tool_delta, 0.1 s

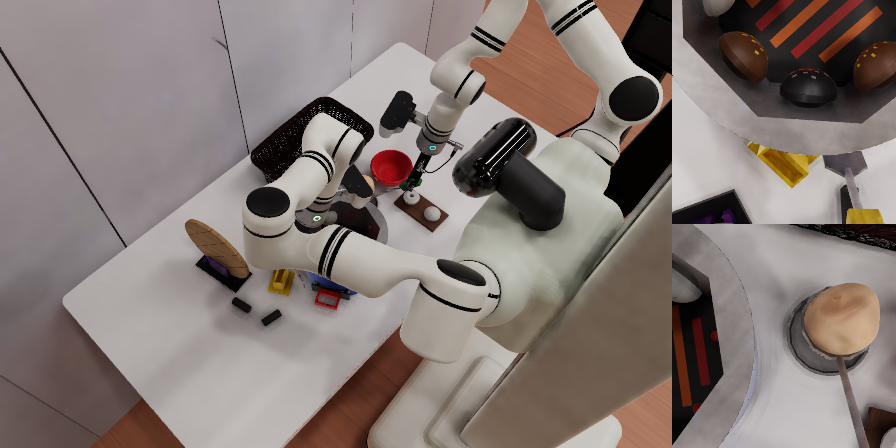R 167 1034 748, -15 99 8, 45 0 89, 18. L -88 1012 546, -28 95 -12, 50 4 -86, 19. Camera 1202, 0 85 53, 100 0 0

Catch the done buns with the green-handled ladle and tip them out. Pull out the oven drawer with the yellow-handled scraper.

R500500500500500500482 L505520495492501478481
